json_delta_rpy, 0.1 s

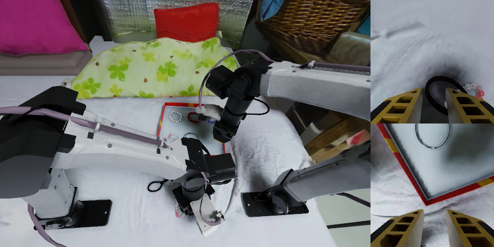R 200 -151 115, 3 7 -100, 86 -50 -1, 26. L 4 -49 19, -24 -11 -96, -44 90 1, 25. Camera -86 4 542, 62 -6 -78, -6 -100 4

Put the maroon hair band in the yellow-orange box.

{"right": {"grip": 0.28}, "left": {"rotation": {"roll": 0.2, "pitch": -0.1, "yaw": -0.1}, "grip": 0.28}}
